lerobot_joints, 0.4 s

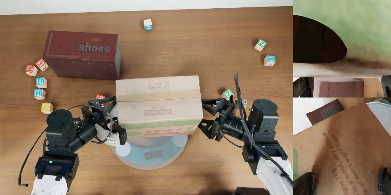R joints -4 61 21 6 -54 87, 268 -131 149, 53 78 -34, -54 1 -84, 67. L joints -8 54 21 7 36 84, 274 113 175, 65 -68 -34, -49 -4 -87, 68. Camera 34 30 895, 36 -1 -93, -4 -100 0
{"right_j1.pos": -4.3, "right_j2.pos": 61.1, "right_j3.pos": 20.7, "right_j4.pos": 5.6, "right_j5.pos": -53.9, "right_j6.pos": 87.3, "right_grip.pos": 70, "left_j1.pos": -7.8, "left_j2.pos": 53.5, "left_j3.pos": 21.4, "left_j4.pos": 7.2, "left_j5.pos": 35.8, "left_j6.pos": 83.7, "left_grip.pos": 71}

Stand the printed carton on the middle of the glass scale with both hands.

{"right_j1.pos": 6.8, "right_j2.pos": 55.8, "right_j3.pos": 12.5, "right_j4.pos": 17.6, "right_j5.pos": -59.4, "right_j6.pos": 92.4, "right_grip.pos": 71, "left_j1.pos": 0.9, "left_j2.pos": 44.7, "left_j3.pos": 13.2, "left_j4.pos": 3.8, "left_j5.pos": 59.5, "left_j6.pos": 92.6, "left_grip.pos": 71}
